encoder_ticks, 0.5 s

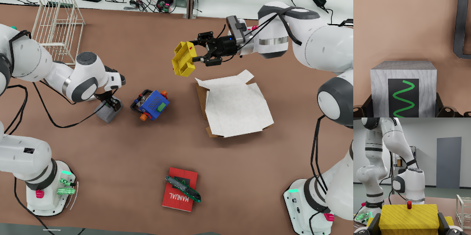R joints 51 21 -27 -116 104 91 -135, 436 -11 353, -28 96 0, 96 28 0, 73. L joints -3 5 -25 -158 4 163 -2, 344 349 41, 0 0 -100, -48 -88 0, 73. Camera -200 1 1110, 43 3 -90, 8 -100 1
2623,2284,1737,725,3231,3079,517,73,2009,2100,1764,249,2097,3898,2021,73

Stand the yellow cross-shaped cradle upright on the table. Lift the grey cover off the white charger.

2624,2284,1737,725,3231,3079,517,33,2007,2102,1767,245,2093,3906,2027,88
